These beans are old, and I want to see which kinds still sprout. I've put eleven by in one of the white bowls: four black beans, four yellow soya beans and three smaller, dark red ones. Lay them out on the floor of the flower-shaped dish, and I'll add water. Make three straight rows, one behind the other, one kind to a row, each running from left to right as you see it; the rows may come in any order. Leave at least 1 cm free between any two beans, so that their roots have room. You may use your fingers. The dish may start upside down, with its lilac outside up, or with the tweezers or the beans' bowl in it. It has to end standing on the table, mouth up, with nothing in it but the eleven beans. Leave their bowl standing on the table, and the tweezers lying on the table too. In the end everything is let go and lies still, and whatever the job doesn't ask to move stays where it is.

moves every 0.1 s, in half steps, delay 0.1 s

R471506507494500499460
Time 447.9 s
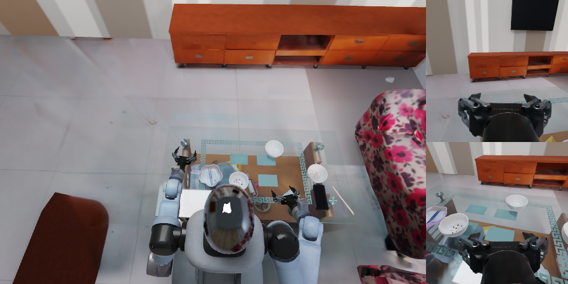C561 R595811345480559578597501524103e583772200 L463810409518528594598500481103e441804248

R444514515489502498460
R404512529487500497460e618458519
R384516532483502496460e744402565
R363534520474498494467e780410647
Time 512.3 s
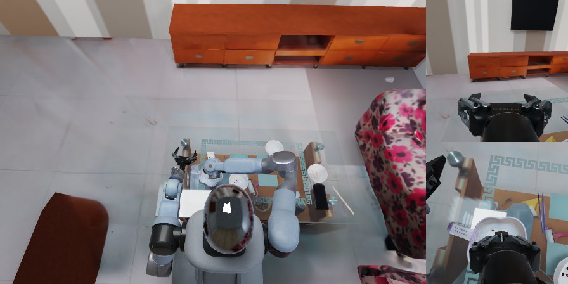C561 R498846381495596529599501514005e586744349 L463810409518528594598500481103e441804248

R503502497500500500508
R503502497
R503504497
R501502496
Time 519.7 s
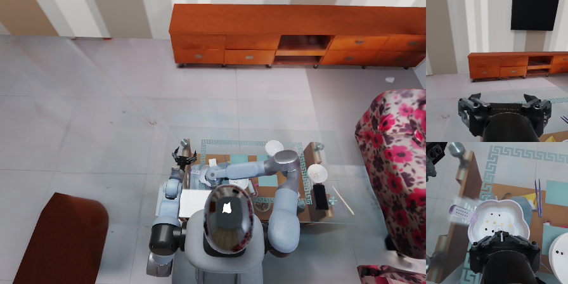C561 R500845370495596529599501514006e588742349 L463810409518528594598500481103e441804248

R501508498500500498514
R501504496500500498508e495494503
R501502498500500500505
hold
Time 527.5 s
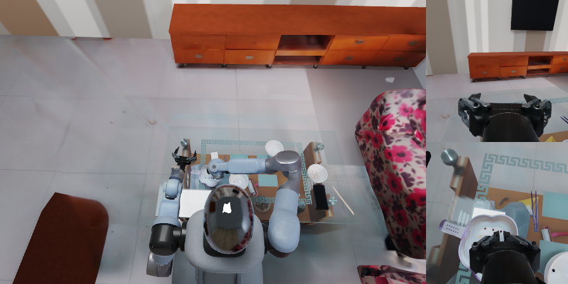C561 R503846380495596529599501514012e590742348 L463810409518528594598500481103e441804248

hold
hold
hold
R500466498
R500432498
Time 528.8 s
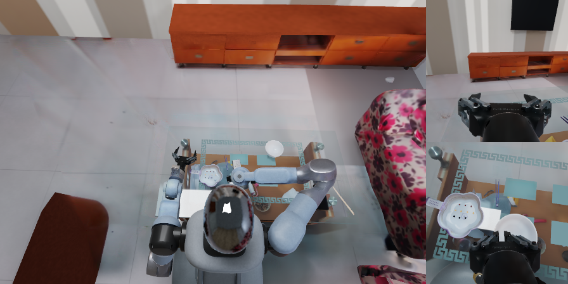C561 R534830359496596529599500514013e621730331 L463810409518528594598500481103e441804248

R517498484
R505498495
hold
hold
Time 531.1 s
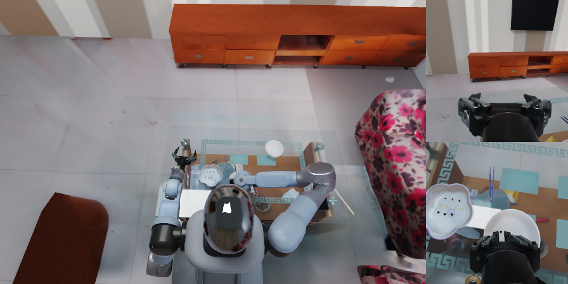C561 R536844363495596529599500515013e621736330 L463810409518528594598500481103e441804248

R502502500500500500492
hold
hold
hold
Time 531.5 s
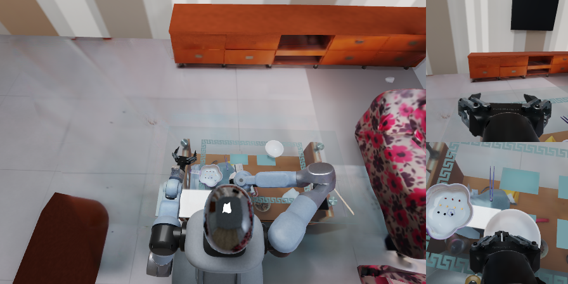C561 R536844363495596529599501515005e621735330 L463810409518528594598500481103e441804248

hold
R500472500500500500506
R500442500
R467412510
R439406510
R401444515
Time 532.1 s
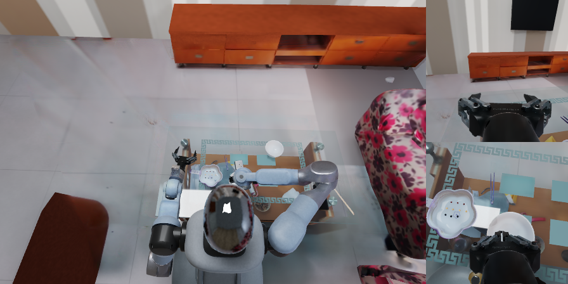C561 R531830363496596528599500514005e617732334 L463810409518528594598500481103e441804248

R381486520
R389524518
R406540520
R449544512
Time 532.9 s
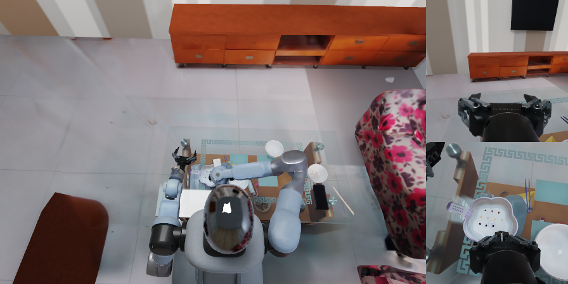C561 R506838367495596528599501515005e595738347 L463810409518528594598500481103e441804248

R499496502
hold
R498496500
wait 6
R498522509
R497544515
R505546511
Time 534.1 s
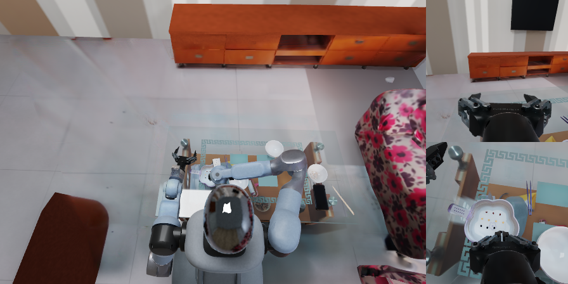C561 R505841369494596529599501515005e594738347 L463810409518528594598500481103e441804248

R505532505
R502518501
R502514501
R502508501500502498514
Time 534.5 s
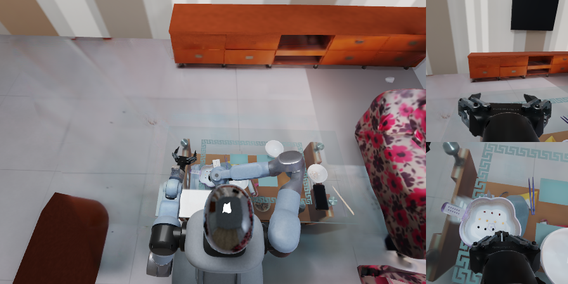C561 R505845369495596529599501515005e593740347 L463810409518528594598500481103e441804248

R502506501500502498509e495494503
R502504500500500500505
R503502503
R505502503
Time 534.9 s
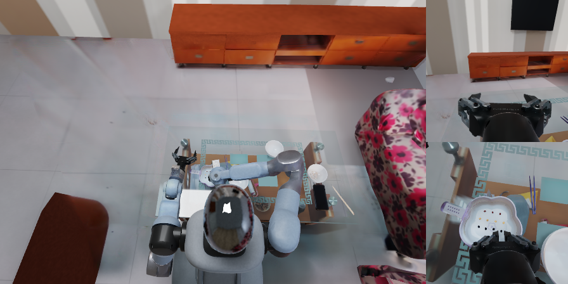C561 R505846369495596529599501515014e593740348 L463810409518528594598500481103e441804248

R505502503
R502466500
R499430496
R479400474500500502526
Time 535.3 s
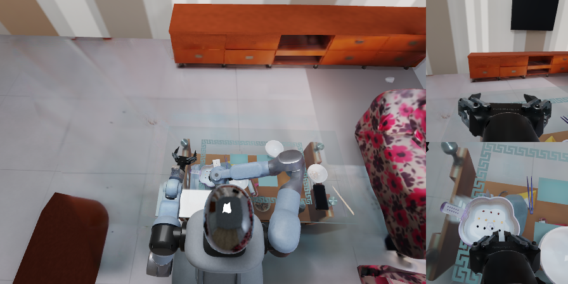C561 R506840369496596528599500514014e593737348 L463810409518528594598500481103e441804248

R467394448500498500526
R465422449500496502518
R473450463502498501505
R489480480e485480508
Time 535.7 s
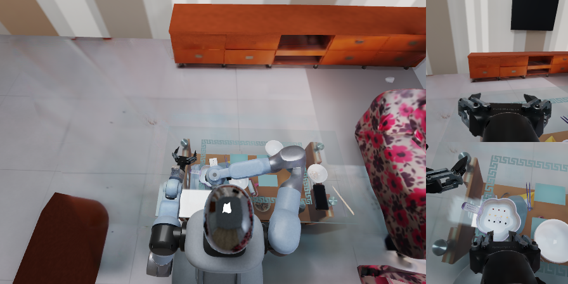C561 R501824360496596529599500513039e591731350 L463810409518528594598500481103e441804248

R490492492e493484504
hold
hold
hold
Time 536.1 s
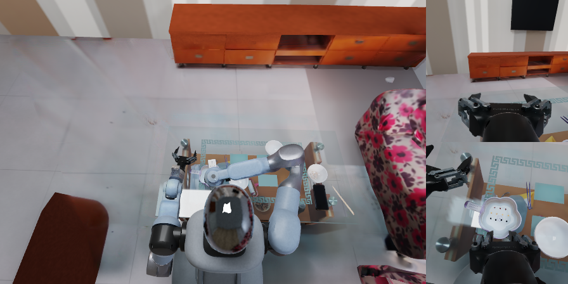C561 R500823359496596529599500514039e589729350 L463810409518528594598500481103e441804248

hold
hold
hold
hold
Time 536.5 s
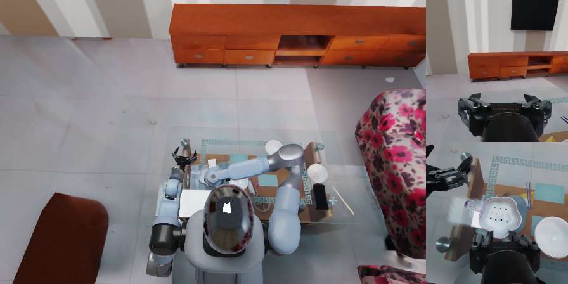C561 R500823359496596529599500514039e589729351 L463810409518528594598500481103e441804248

hold
hold
hold
hold
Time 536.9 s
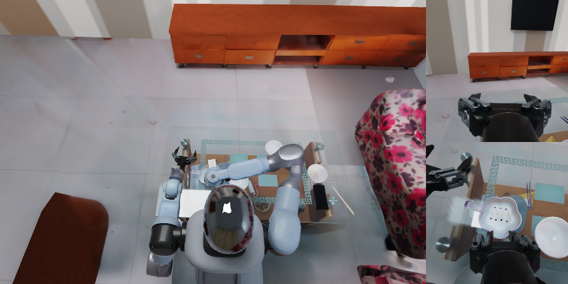C561 R500823359496596529599500514039e589729351 L463810409518528594598500481103e441804248

hold
hold
hold
hold
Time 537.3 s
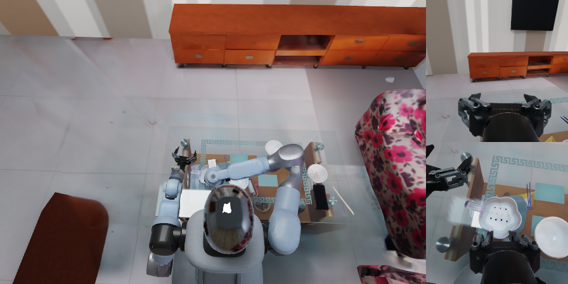C561 R500823359496596529599500514039e589729351 L463810409518528594598500481103e441804248

done
